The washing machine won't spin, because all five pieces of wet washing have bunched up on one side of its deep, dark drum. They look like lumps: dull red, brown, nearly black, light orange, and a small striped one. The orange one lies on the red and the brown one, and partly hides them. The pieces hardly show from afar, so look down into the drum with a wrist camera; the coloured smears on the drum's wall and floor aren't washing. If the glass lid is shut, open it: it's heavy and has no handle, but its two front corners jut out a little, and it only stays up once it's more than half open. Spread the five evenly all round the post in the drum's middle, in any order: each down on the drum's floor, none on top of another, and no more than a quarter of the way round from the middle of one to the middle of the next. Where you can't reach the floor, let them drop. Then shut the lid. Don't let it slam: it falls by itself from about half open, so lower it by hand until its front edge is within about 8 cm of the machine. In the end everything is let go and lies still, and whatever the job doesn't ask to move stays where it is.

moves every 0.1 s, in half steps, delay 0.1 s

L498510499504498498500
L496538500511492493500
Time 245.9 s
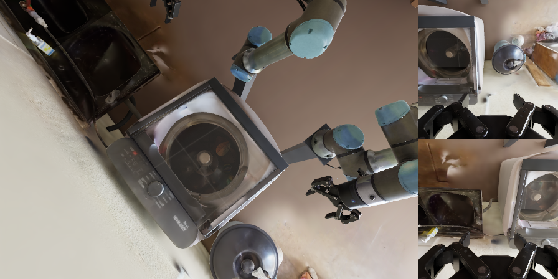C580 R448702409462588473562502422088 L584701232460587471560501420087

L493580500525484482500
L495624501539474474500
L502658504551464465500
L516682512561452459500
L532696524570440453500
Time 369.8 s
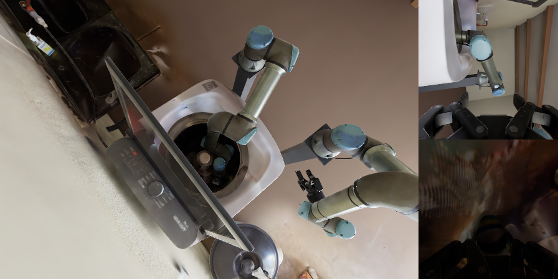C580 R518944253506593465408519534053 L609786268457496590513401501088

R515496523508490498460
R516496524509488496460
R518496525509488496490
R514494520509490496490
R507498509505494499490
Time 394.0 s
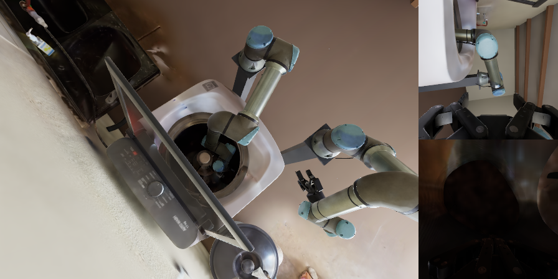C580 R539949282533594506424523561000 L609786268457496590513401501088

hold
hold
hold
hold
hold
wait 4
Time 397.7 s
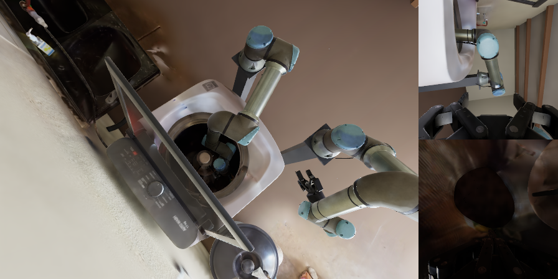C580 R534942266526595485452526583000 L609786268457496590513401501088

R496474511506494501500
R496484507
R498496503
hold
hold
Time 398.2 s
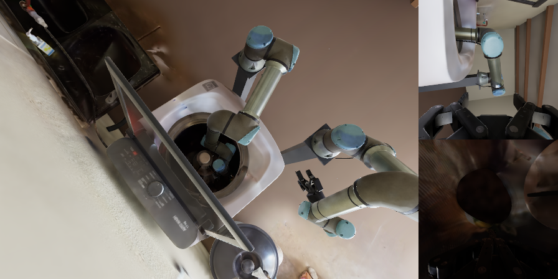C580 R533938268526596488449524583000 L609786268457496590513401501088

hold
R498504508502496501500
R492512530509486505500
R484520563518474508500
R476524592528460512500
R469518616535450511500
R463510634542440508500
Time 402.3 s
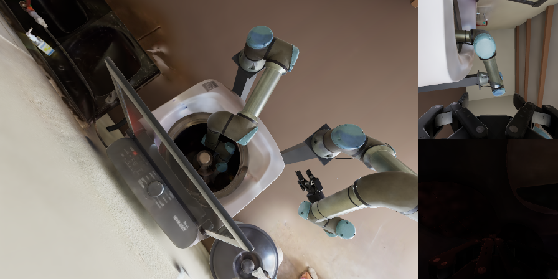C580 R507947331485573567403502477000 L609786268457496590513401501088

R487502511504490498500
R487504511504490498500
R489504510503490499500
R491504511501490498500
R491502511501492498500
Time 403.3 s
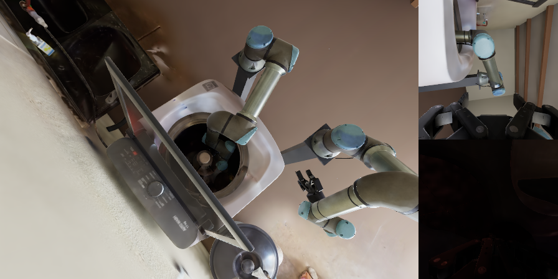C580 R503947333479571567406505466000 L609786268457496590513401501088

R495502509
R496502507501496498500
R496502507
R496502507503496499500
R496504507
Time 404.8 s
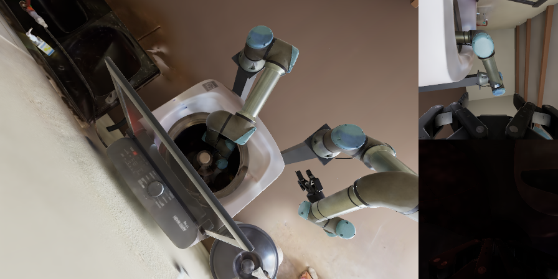C580 R500947335475571566409506459000 L609786268457496590513401501088

R501502503
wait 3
R502502501
R502504501
R504504500
R505504499500502500500
R510502499501504498500
R514502499501506498500
R521502500501510498500
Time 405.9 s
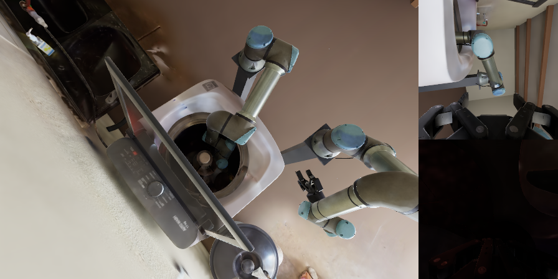C580 R502948336477571567408507461000 L609786268457496590513401501088

R524502498501512498500
R525502496499512497500
R524500495499510497500
R521498496498510499500
R515498495500508500500
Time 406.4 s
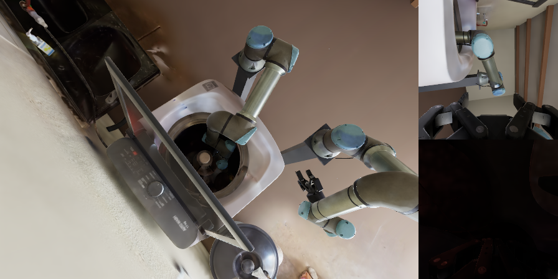C580 R506949336483571569406509468000 L609786268457496590513401501088

R511498493499508502500
R511500493500508500500
R515500495498508499500
R514500492498508499500
R513500494499506502500
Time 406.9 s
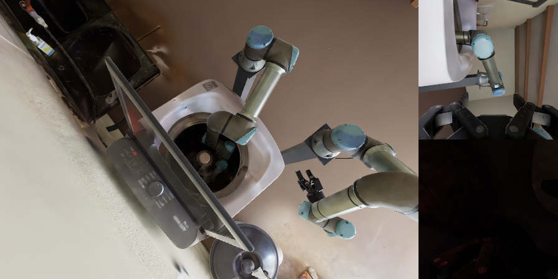C580 R510949336488571569404509475000 L609786268457496590513401501088

R511500493499506502500
R510500494500506500500
R510500494500506500500
R509498493500506500500
R506500494
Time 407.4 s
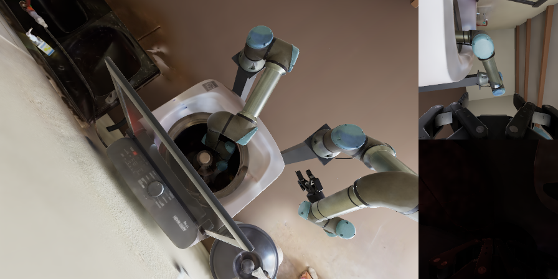C580 R512949335491571570403508479000 L609786268457496590513401501088

R506500494497504501500
R504500493
R506500494499504502500
R507498492500504500500
R507498492
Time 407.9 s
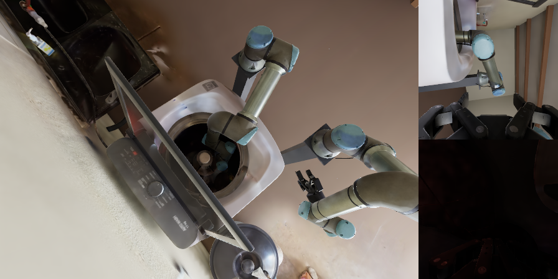C580 R513949334492571570402508481000 L609786268457496590513401501088

R508500495498504499500
R506500494
R506498494499506502500
R506498494
R507498492
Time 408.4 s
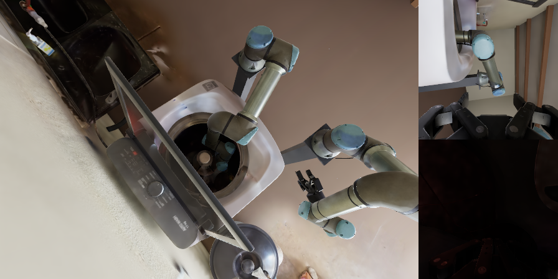C580 R514949334494571570402507484000 L609786268457496590513401501088

R504498493498502499500
R501498494
R500498496
R499498495
R499498495
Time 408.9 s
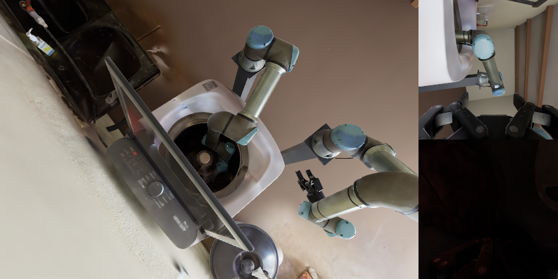C580 R515949334495571570401507485000 L609786268457496590513401501088

R500500496
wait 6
R505500496499506502500
R511500493498510503500
R514500492498512503500
R510500494499508502500
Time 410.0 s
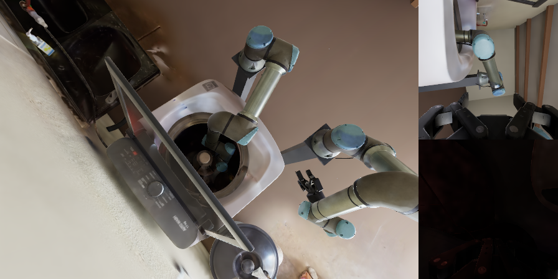C580 R517949332497572569401506490000 L609786268457496590513401501088

R509500493499508502500
R509500493499508502500
R510500492498510503500
R509500493496508502500
R509500493496508502500
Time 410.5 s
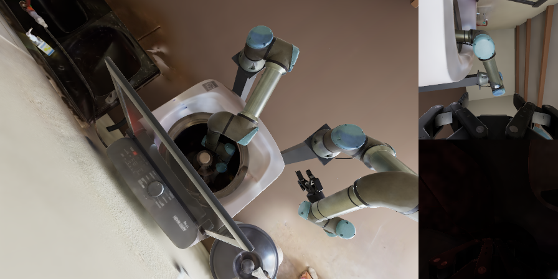C580 R519949331501573568400504497000 L609786268457496590513401501088

R508500495497506501500
R506500497499506502500
R505500496499506502500
R505500496
R505500496499504502500
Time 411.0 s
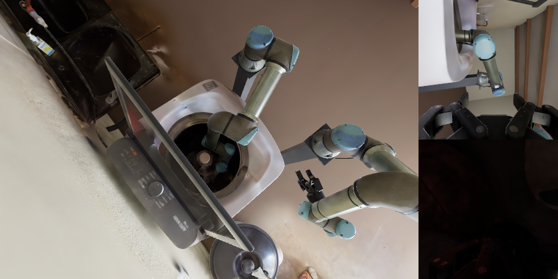C580 R520949330503574567400503501000 L609786268457496590513401501088

R504500498499504502500
R504500498499506502500
R504500498
R504500498498504499500
R505500496497504501500
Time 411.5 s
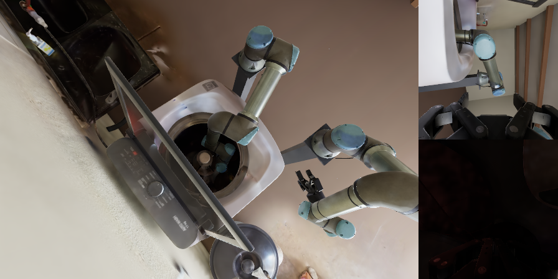C580 R521949329504574567400502504000 L609786268457496590513401501088

R505500496497506501500
R504500498499506502500
R504500498
R504500498499504502500
hold
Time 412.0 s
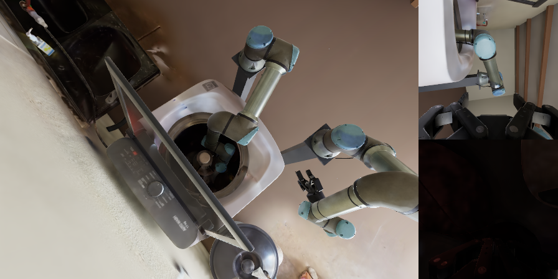C580 R522949328506575566400501508000 L609786268457496590513401501088

hold
hold
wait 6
R492500505503494499500
R488500509505488496500
R479500516506480494500
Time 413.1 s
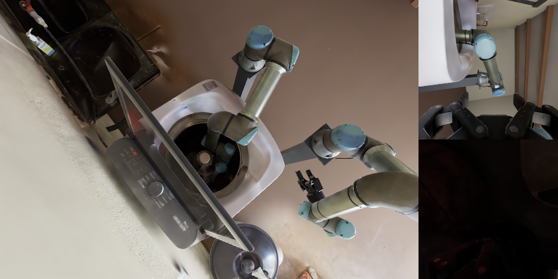C580 R521949328505575566400501506000 L609786268457496590513401501088

R479502520506478494500
R480502518505480496500
R483502518505484496500
R484502516505486496500
R482502515504486498500
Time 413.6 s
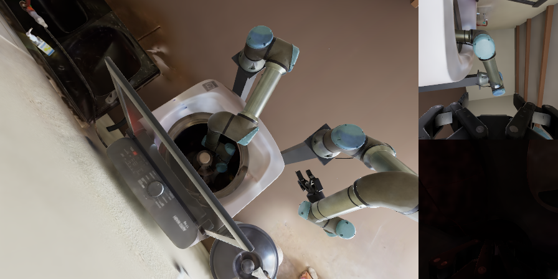C580 R517948331498573569400505492000 L609786268457496590513401501088

R483502513504488498500
R486502512502488497500
R487502513502490497500
R489502510501492498500
R490500508503494499500
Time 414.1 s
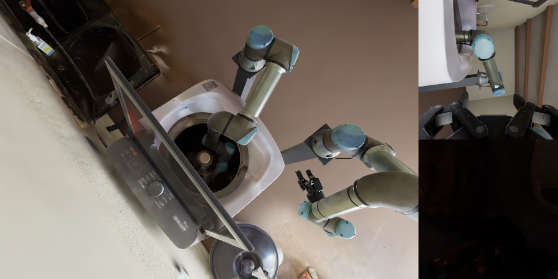C580 R514948333493572569402508483000 L609786268457496590513401501088

R490502508503494499500
R490502508503494499500
R490502506500494500500
R490502506
R491502507500496500500
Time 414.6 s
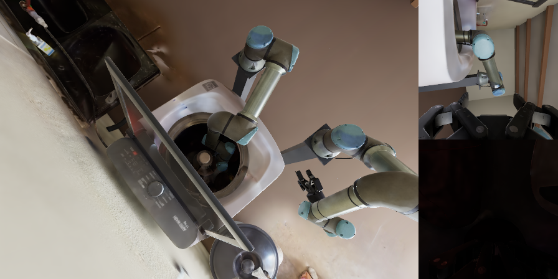C580 R512948334491571570403508478000 L609786268457496590513401501088

R491500504
R492500505500496500500
R494502506500496500500
R492502505
R494500503503496499500
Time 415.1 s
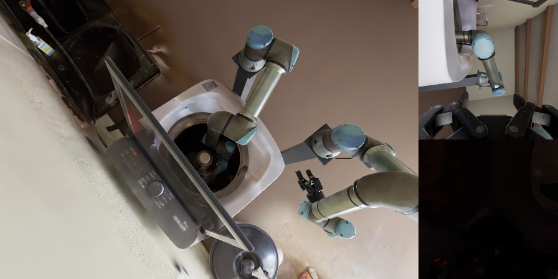C580 R510949334489571569403508476000 L609786268457496590513401501088

R494500506
R494502506501496498500
R494502506500496500500
R494502506
R494502506502496501500
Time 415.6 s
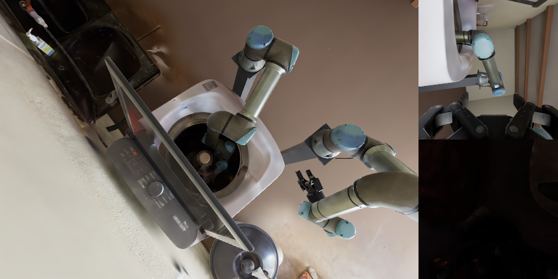C580 R509948335487571569404509473000 L609786268457496590513401501088

R494502506
R495502504
hold
hold
R500502504
R500502504
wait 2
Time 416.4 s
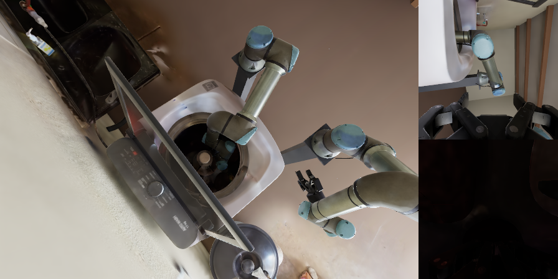C580 R508949335486571569404509472000 L609786268457496590513401501088

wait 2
R499488502503500499500
R499476502507500500500
R497464501511500502500
R497464498511500502500
R497464498509500501500
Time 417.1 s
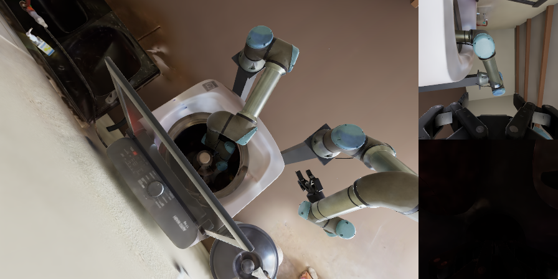C580 R508945337486567573404510472000 L609786268457496590513401501088

R498470496507500500500
R508482491500508504500
R520496486494516506500
R526500483490520506500
R525500485491518504500
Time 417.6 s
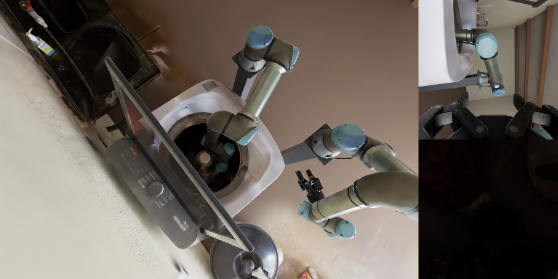C580 R510941336489566575403509478000 L609786268457496590513401501088

R524498484491518504500
R521500484492516505500
R518500485492514505500
R516500489494512503500
R516498489495512501500
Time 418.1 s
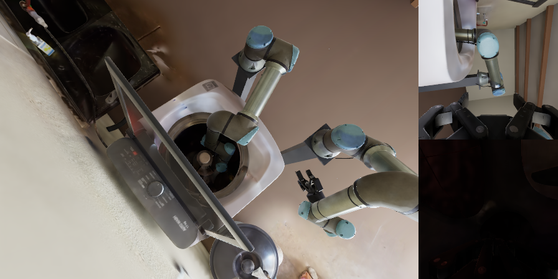C580 R516942333497570571400505491000 L609786268457496590513401501088

R514496488496512502500
R512496488496512502500
R512498488496510502500
R511498490496508502500
R508498491496506502500
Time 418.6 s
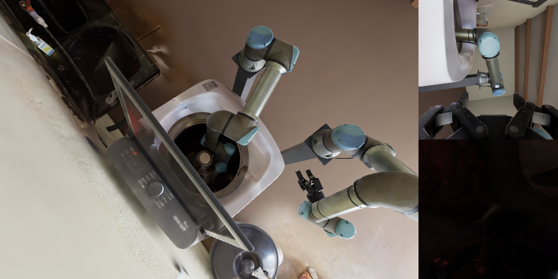C580 R519942332502572569400503499000 L609786268457496590513401501088

R506496490496506502500
R506498490497506501500
R505498491497506501500
R507498492
R506496494497504501500
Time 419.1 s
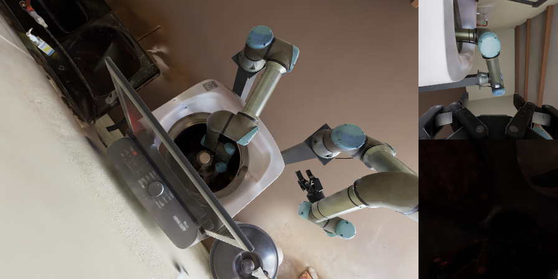C580 R520942331504573568400502503000 L609786268457496590513401501088

R505496491499504502500
R505496491499506502500
R504498493
R506498494497504501500
R504498493
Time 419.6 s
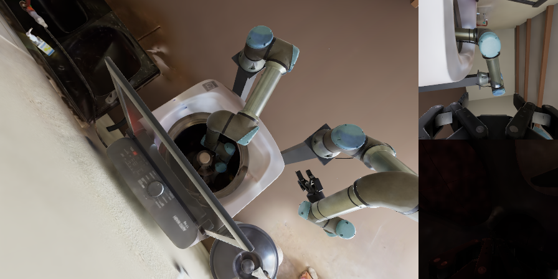C580 R521941330506574568400502506000 L609786268457496590513401501088

R504498493497504501500
R504498493497504501500
R504498493497506501500
R504496493
R504496493499504502500
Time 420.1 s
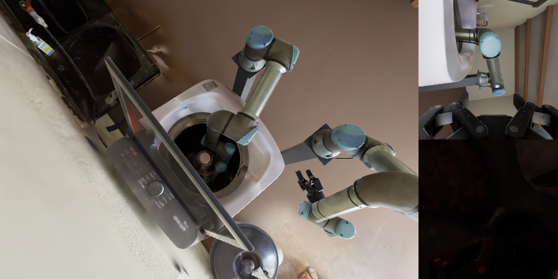C580 R523942329507575566400502509000 L609786268457496590513401501088

R502496492
R501498494
R500498496
R500498496
R500498496
R499498497
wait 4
R497512501500498500500
R495522501500494500500
R491532504501492498500
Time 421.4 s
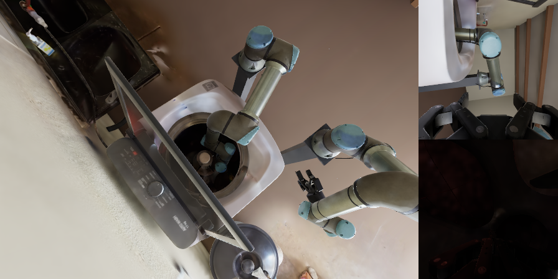C580 R522942328507575566400501510000 L609786268457496590513401501088

R494528506501492498500
R497522505
R500516504
R502514504
R501514505
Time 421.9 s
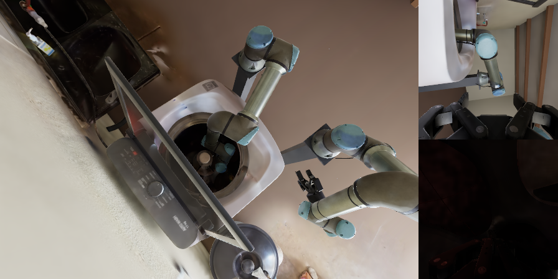C580 R521947328505575566400501506000 L609786268457496590513401501088

R501510505
R502510504
R502508504
R502508504
R501506505
